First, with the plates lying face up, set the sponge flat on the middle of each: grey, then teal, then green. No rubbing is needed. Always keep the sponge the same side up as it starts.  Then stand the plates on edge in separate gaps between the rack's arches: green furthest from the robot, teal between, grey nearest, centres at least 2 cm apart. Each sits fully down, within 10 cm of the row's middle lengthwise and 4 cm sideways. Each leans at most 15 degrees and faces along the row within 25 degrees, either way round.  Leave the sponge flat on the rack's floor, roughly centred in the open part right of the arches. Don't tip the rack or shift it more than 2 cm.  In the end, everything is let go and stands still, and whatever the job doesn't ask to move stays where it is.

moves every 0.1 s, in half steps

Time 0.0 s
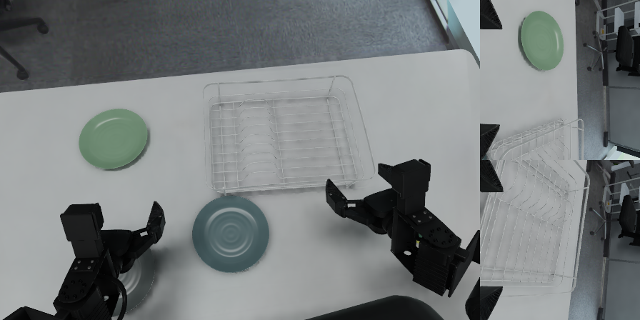C566 R557660316476557578595498530108e609644200 L444660299497556583600500503109e442650176

R524514489500494500476
R548528476500488500476
R569548465496488497479
R546538472496494497490
R546536472496494497500e536432454
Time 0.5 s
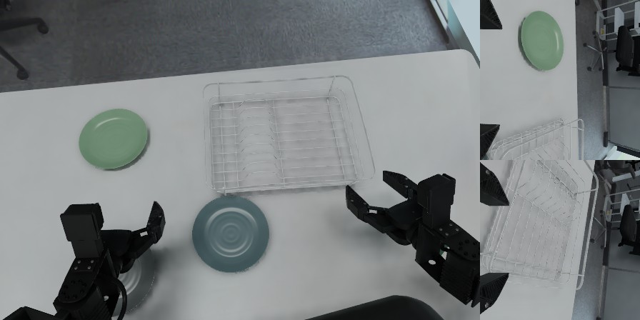C566 R566664312469556577592499538084e619629187 L444660299497556583600500503109e442650176

R548534470498488500500e535422450
R570548463496488497500
R546534474496494497500
R548534476496494497500
R550530474500488500500
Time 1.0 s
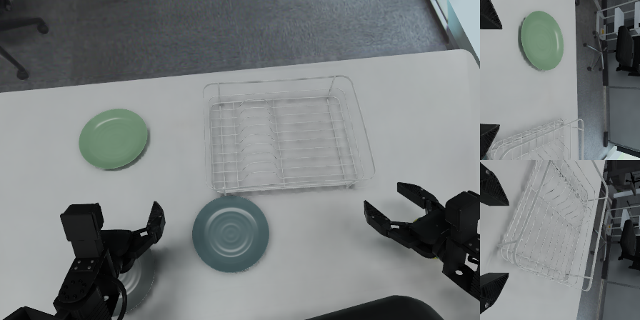C566 R577671306460555573588500548084e624616178 L444660299497556583600500503109e442650176

R569544467498488498500
R548532476
R547530478498496500500
R550530474500490502500
R569542469498488500500
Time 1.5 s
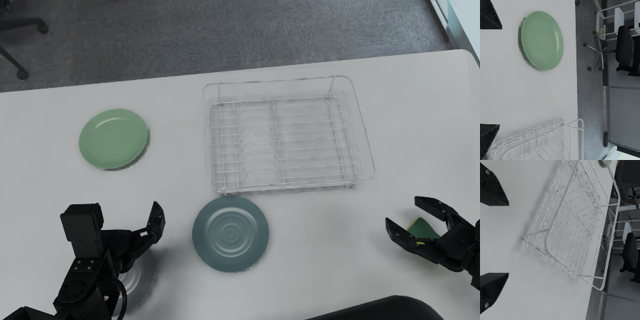C566 R589678300453555569583500556084e624611174 L444660299497556583600500503109e442650176

R545528480498494498500
R545526482500494498500
R550528476502488500500
R564540472498490500500
R545526482498494500500
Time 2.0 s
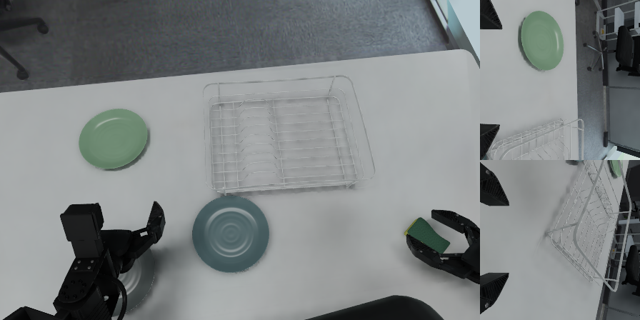C566 R601686294447555565578501563084e625610175 L444660299497556583600500503109e442650176

R534518486500494498500
R530516488502492500500
R532518488
R525516491500496500500
R517514490
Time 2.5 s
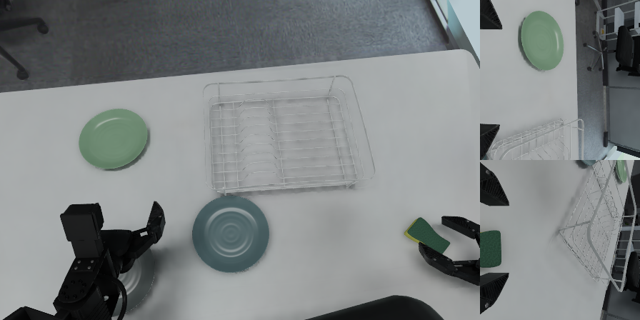C566 R608689291444554563575500567084e626611177 L444660299497556583600500503109e442650176

R515510494500496500500
R511510493
R511508495
R509508493498498500500
R511508493498496500500
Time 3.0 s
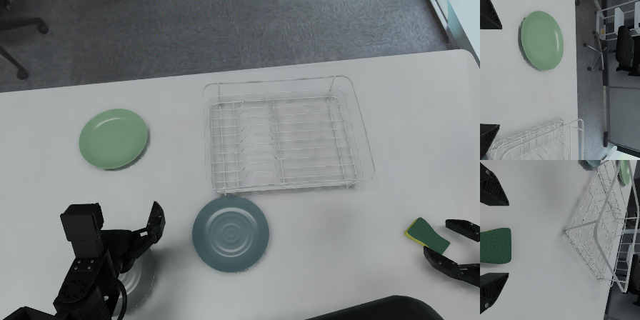C566 R611691289443554561573500568084e626612178 L444660299497556583600500503109e442650176

R508506497
R504504499
R500500500
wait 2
R500518500
R500532500500498500500
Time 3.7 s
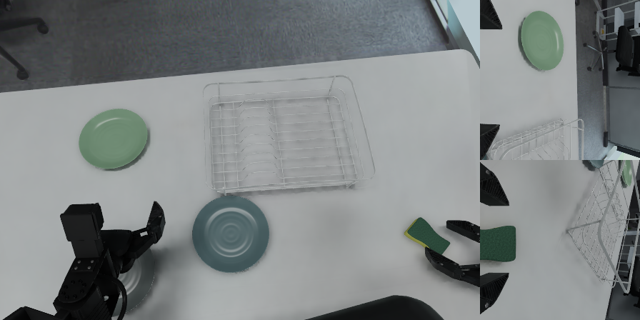C566 R612693289442555561572500569084e627613179 L444660299497556583600500503109e442650176

R498534500
R500526502
R500520502
R498518500
R498516500
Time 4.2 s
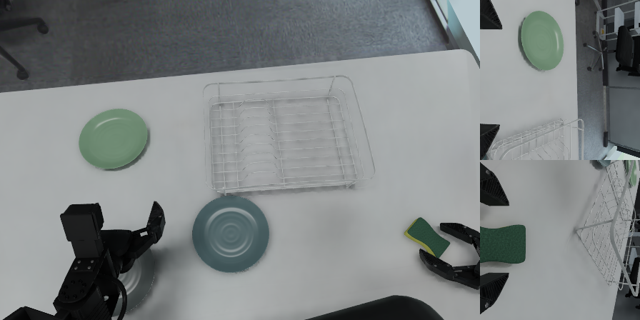C566 R612699289442555560572500569084e626617182 L444660299497556583600500503109e442650176

R498514500
R500514500
R500514500
R498510500
R498504500
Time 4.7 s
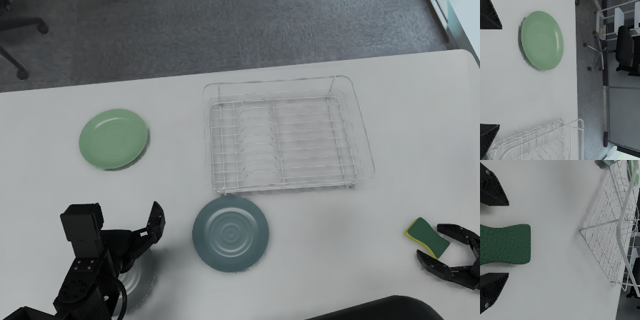C566 R612702289442555560572500569084e626619183 L444660299497556583600500503109e442650176

hold
hold
hold
R498502500500498500460 L476500483498508502500
R500502500500498500460 L452500465494516501500
R500500500500500500460 L431502458491514505500
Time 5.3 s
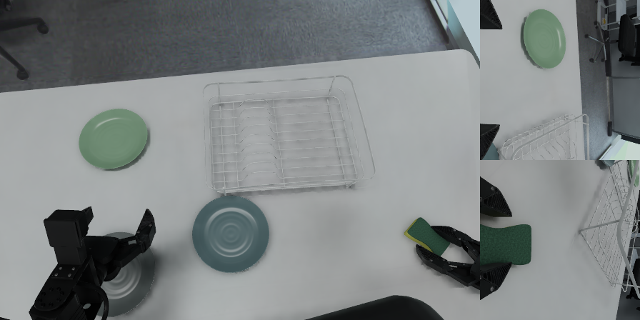C566 R612702289441555560572500570053e626618183 L440660295504558581600500495109e435645171

R482476498500496500475 L431500458493514505500e417424438
R464452495500492500487 L437502459494514503500e420410433
R458438494502490500489 L433508455489514505500
R474458497500494500489 L456506470494510503500
R464474495500494500489 L453504472496510503500
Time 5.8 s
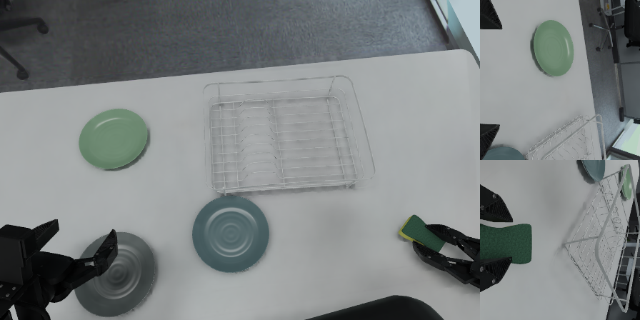C566 R604693288438554556568501574046e627613179 L428659286514562577598501482109e421628159

R444476493500492498490 L452504463492514501500
R431472491500490500490 L435504457492514503500
R455480492 L455502472496508503500
R455492492500494500490 L456506470494508503500
R441498492500494498490 L454500466494514501500
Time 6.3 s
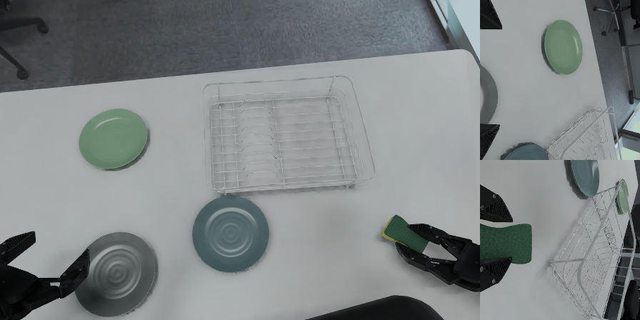C566 R590688287435555553563500578046e627610178 L417659278522566572595500470109e418617152

R425498490500492500490 L437502459492514503500
R449498491500494502490 L457504472494510503500
R449500491500494502490 L457502474496510503500
R437500491500492500490 L454500466494514501500
R421498489500490500490 L437504459492514503500
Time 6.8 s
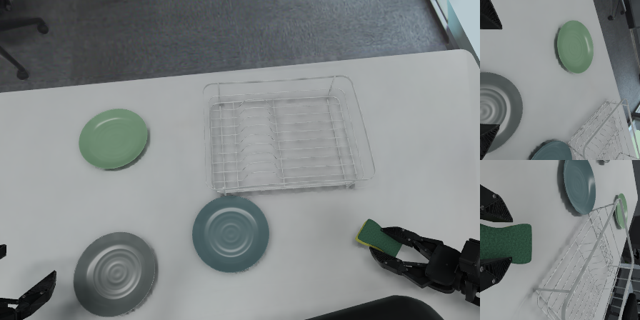C566 R575689285432555549558500581046e627610178 L406659270530570565591500458109e415609150

R448498495500494500490 L457502474496510503500
R448498495500494502490 L479502489
R438498494500492500490
R420496491502490502490
R446496495502494502490
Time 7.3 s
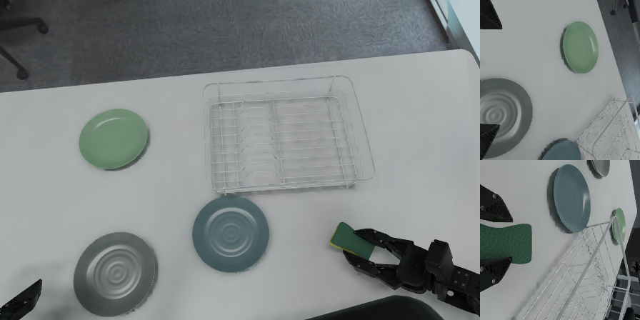C566 R560688283429554545553500585046e628612180 L402660268531571563590500456109e414606149

R448498493500494502490
R436500493500494500490
R420496491500492500490
R446494495500492500490
R446494495502492502490
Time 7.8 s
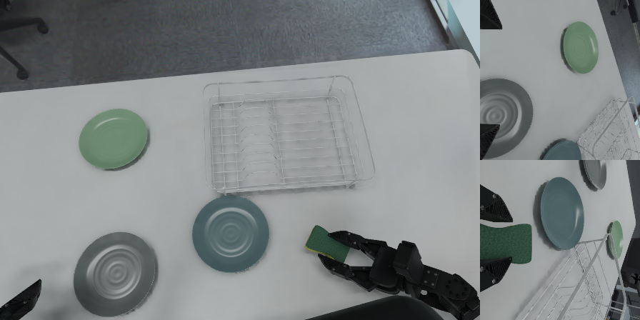C566 R546688281427555541549500587046e628616184 L402660268531571563590500456109e414606149

R436500493502492500490
R423496490500492502490
R446494495500494502490
R446494497502494502490
R436498495502492500490
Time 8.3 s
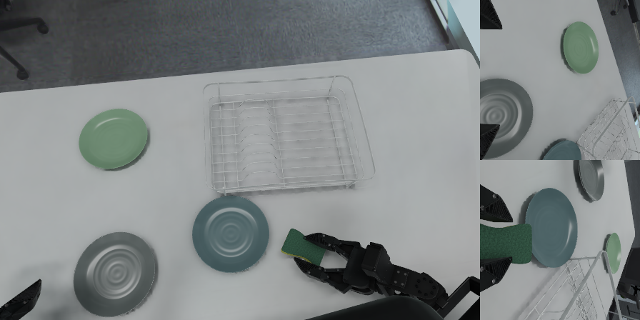C566 R532689279425555537544500590046e627622189 L402660268531571563590500456109e414606149

R422496492500490500490
R446494495500494500490
R446492497502494502490
R436498493502492502490
R422496494502492502490
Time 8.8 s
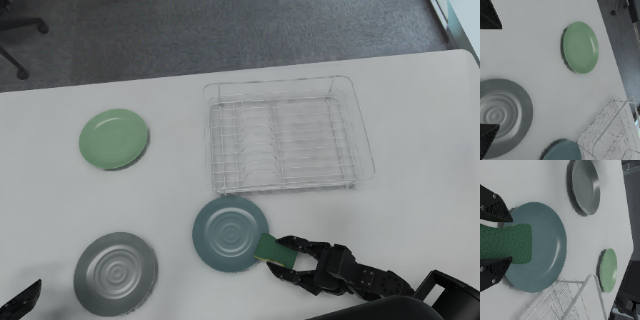C566 R516689277423555532539500592046e623631195 L402660268531571563590500456109e414606149

R446496497
R444492497500494502490
R436498493500492500490
R420492493502490502490
R446494495502494502490
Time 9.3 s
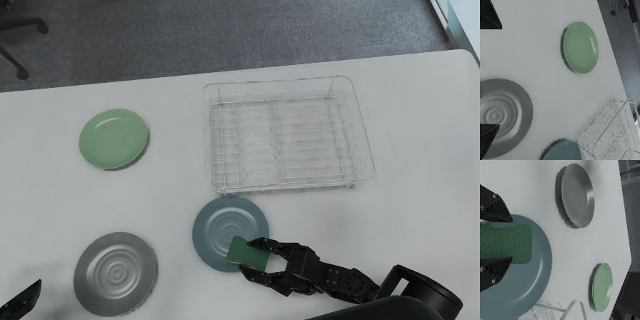C566 R501688276421555528533500594046e616640202 L402660268531571563590500456109e414606149

R446496495500494502490
R436502493500492500490
R422496494502490502490
R448496495500494500490
R446496493500494500490
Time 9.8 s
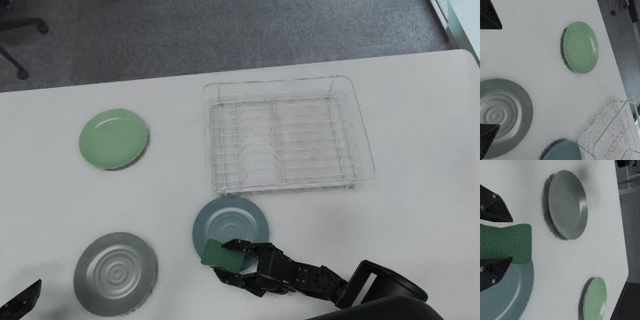C566 R488688274420555524529500596046e607647208 L402660268531571563590500456109e414606149

R435498491500492500490
R421496489500490502490
R448496495500494502490
R448498495500494500490
R438502494500492498490
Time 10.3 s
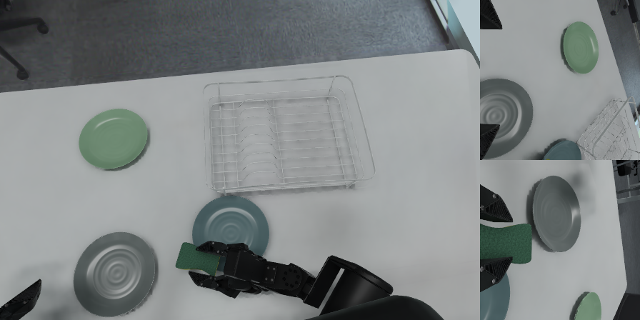C566 R473688272419555519523501597046e596653215 L402660268531571563590500456109e414606149

R421496489502490502490
R448496495502494502490
R448500493500494500490e467508538
R436500493500492498490e455508546
R422496492502490500490
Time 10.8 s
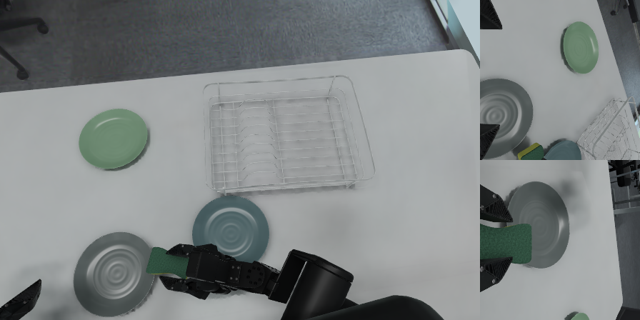C566 R457688270417555514517500599046e585656223 L402660268531571563590500456109e414606149

R448496495502494502490
R450500495500494500490
R438502494500494498490e454500544
R422496492500492500490e444498553
R450498497502492500490
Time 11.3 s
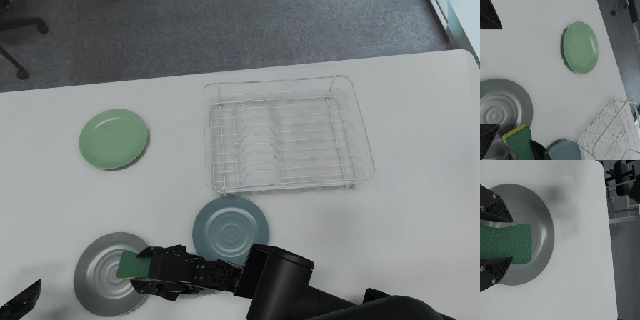C566 R443687269417555509511500599046e573656232 L402660268531571563590500456109e414606149

R452508498502494500490
R441522492500492500490
R433522489500490500490e452490540
R454516496500494500490e470488540
R471522502502496498490
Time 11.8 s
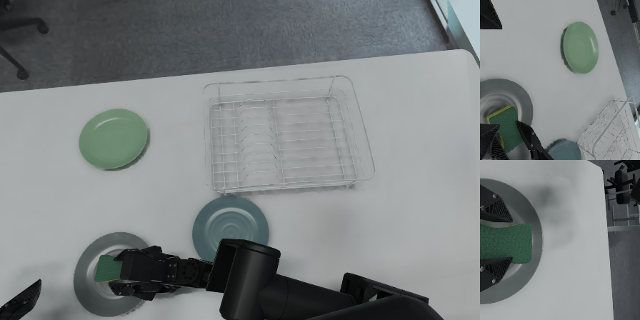C566 R430691267416554505506500600046e564654238 L402660268531571563590500456109e414606149

R478530499
R482532496500496500490
R486528498e494492527
R490522499e496490532
R494518503502496498490
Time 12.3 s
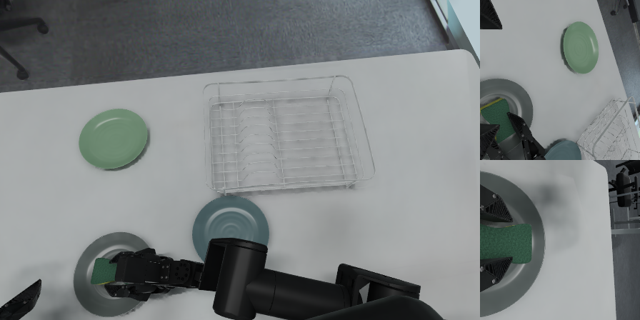C566 R426697267416554503504500600046e562653242 L402660268531571563590500456109e414606149

R494516501
R492514499
R492512497
R492512497e495492524
R494512499e498490530
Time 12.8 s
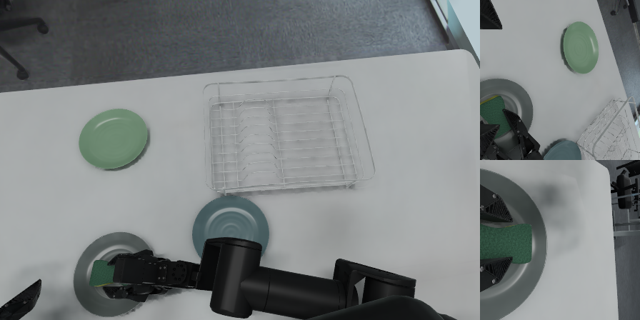C566 R424700266416554502503501600046e560652245 L402660268531571563590500456109e414606149

R499508504502498498527
R502504502500498498527
R502502500500498500522
R502502500500500500509
R502504500
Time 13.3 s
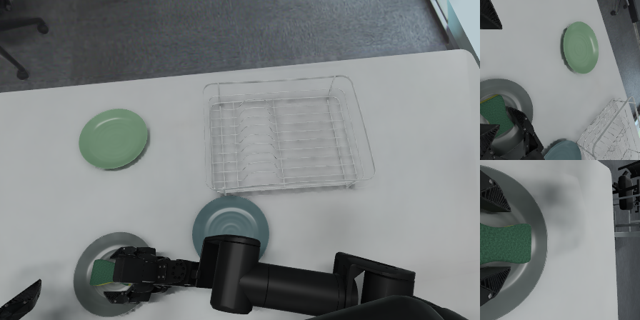C566 R424701266416554502502500600071e560651247 L402660268531571563590500456109e414606149

hold
hold
hold
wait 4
R500500500500500500463
R500500500500500500463
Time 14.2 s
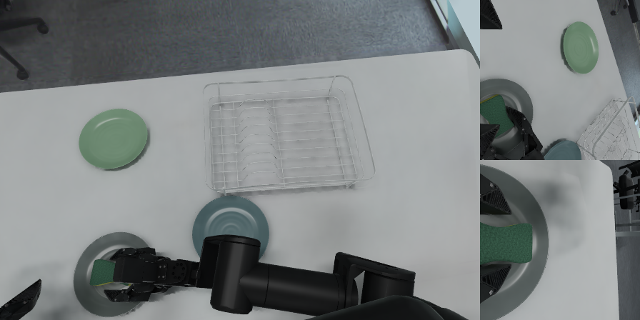C566 R424701266416554502502500600056e560651247 L402660268531571563590500456109e414606149

R500500500500500500470
R500500500500500500488
R500500500500500500489
R500500500500500500489
R500500500500500500489
R527462508500490500490
R554424515500480500490
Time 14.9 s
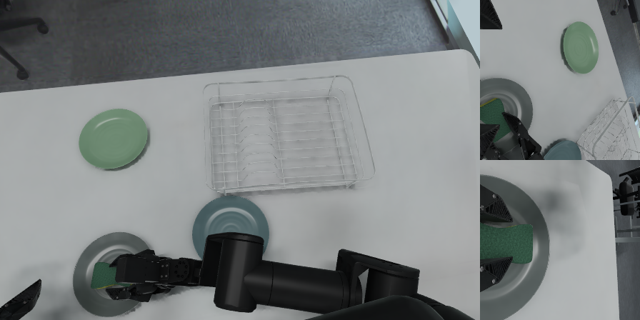C566 R428697265417555497497502600046e564650249 L402660268531571563590500456109e414606149

R568426535504480503490
R566450535504484503490
R569472527502484500490e566472549
R544478520502490500490e543476538
R547490523504490499490
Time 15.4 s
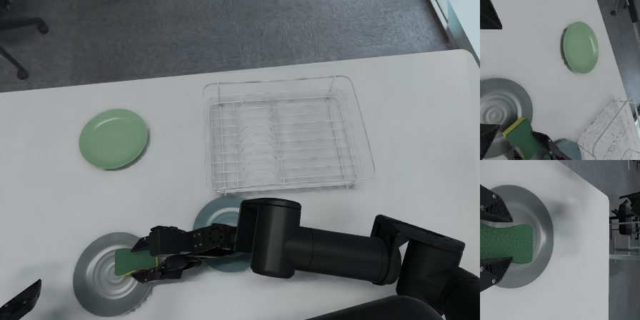C566 R442688271417554486484500599046e579645261 L402660268531571563590500456109e414606149

R561494512500486500490
R575500524502488500490
R552498521502492500490
R550496519502492500490
R560492518500488500490
